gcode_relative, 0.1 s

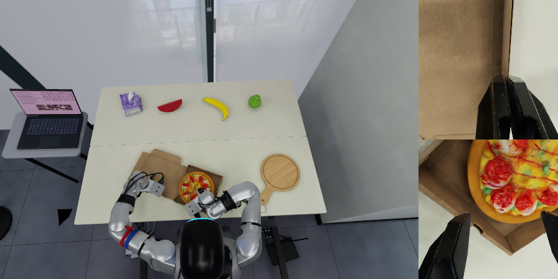R 223 -7 86, 29 5 -96, 82 50 27, 56. L 282 251 32, -5 0 -100, -91 42 4, 2. Camera 27 -24 1062, 43 -2 -90, -8 -100 -2

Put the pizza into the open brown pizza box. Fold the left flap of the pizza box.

T1 G91 G1 X0.4 Y-0.7 Z2.5 A2.1 B0.1 C-1.4 S35.7
T2 G91 G1 X0.8 Y-0.2 Z2.6 A1.4 B-0.5 C-0.2 S0.0
